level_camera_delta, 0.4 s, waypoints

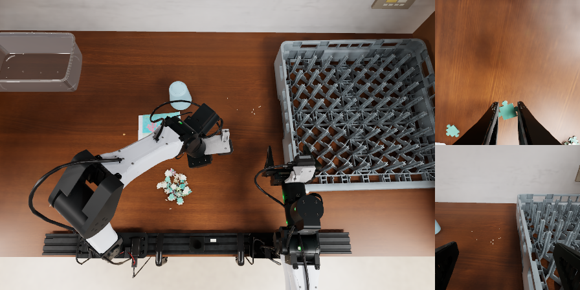R 195 709 214, -5 9 99, 100 2 5, 94. L -27 839 233, 25 97 2, 18 -3 -98, 20. Camera 885, 1 95 30, 100 -1 0

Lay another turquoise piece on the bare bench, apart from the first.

R500500500 L521510520504480500497
